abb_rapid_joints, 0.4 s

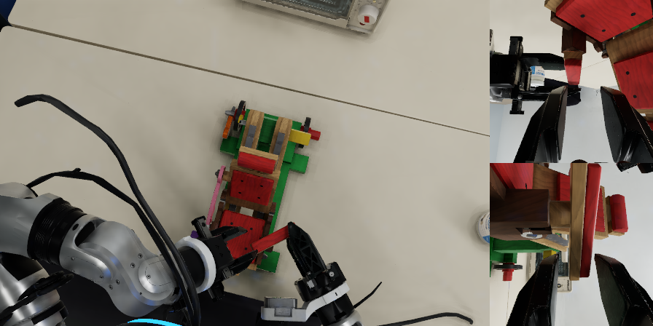R joints 12 -28 -10 -42 -46 -31 18, 233 -87 154, 76 65 1, 0 -1 100, 27. L joints -110 60 -63 -43 24 -32 -60, 199 -29 189, 46 -54 -71, 76 65 0, 26. Camera 143 -40 808, 25 6 -97, 23 -97 0
T_ROB_R: MoveAbsJ [11.9,-27.7,-9.5,-42.0,-45.7,-31.0,18.1], vmax, fine, tool0;
T_ROB_R: g_MoveTo 26.9;
T_ROB_L: MoveAbsJ [-110.5,60.0,-63.0,-42.8,23.8,-32.0,-59.9], vmax, fine, tool0;
T_ROB_L: g_MoveTo 26.3;

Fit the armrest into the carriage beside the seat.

T_ROB_R: MoveAbsJ [9.6,-26.6,-7.6,-42.0,-47.4,-29.5,19.3], vmax, fine, tool0;
T_ROB_R: g_MoveTo 26.0;
T_ROB_L: MoveAbsJ [-111.4,62.8,-60.9,-41.5,20.5,-35.7,-59.0], vmax, fine, tool0;
T_ROB_L: g_MoveTo 27.4;
